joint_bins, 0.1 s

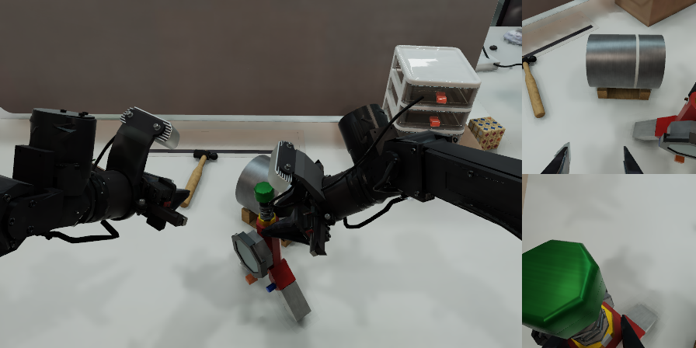R joints 22 110 89 -33 -47 -47, 390 -13 160, 10 82 -57, 99 -12 -1, 32. L joints -19 80 63 -12 13 10, 397 123 217, 70 -49 -51, -58 -81 -2, 34. Camera -43 1 606, 77 0 -63, 0 -100 0

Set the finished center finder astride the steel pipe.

129 124 134 129 139 144 0 126 130 133 130 121 122 97
